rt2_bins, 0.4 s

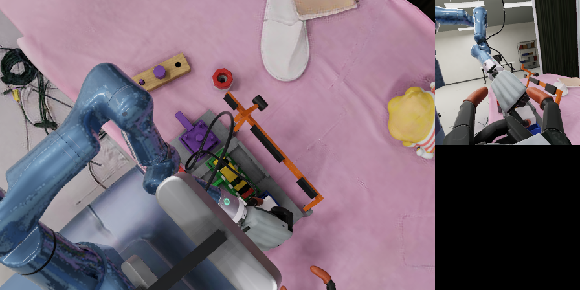R 284 -171 208, 18 97 15, 97 -16 -17, 59, tips 29 92 127, 23 141 141, 4 69 73, -14 77 68, -33 79 67. L 336 -43 87, 51 17 -85, -2 -98 -21, 49, tips -17 89 124, -3 132 151, 7 71 81, 25 77 72, 45 80 77. Camera 223 -9 1374, 10 11 -99, 74 -67 0

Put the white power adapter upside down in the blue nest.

0 128 128 128 128 128 128 93 128 128 128 128 128 128 128 128 128 128 128 128 128 128 128 127 127 128 128 128 128 245 128 128 128 128 128 128 128 128 128 128 128 128 128 128 128
